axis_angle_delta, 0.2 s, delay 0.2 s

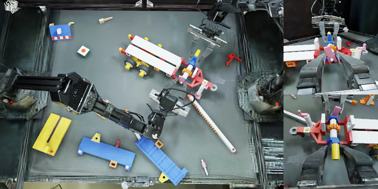R 131 -198 85, -73 41 -54, 45 89 7, 27. L 30 -137 92, 87 -50 4, -50 -87 0, 25. Camera -362 5 993, 35 0 -93, 1 -100 0

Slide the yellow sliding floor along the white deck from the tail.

right position: 4.1 -1.5 2.8; rotation: -0.47 -0.61 -0.64 7.5; gripper: 2.6
left position: -2.6 -0.3 1.9; rotation: 0.65 0.02 -0.76 6.8; gripper: 3.5
